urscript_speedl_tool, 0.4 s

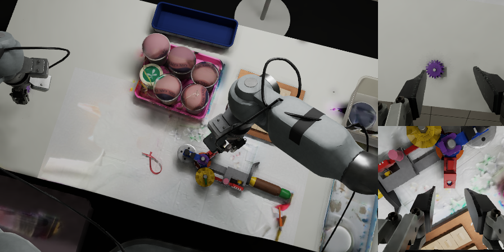R 87 1217 231, -13 99 -10, -62 0 79, 37. L -446 1227 383, -17 98 6, -7 5 -100, 54. Camera 1317, 0 97 22, 100 0 0

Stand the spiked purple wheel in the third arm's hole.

speedl(in_tool([0.001, -0.001, 0.000, 0.00, 0.00, 0.00]), a=5) # right
rq_move(160) # right
speedl(in_tool([-0.023, -0.045, 0.047, 0.01, -0.03, -0.21]), a=5) # left
rq_move(116) # left
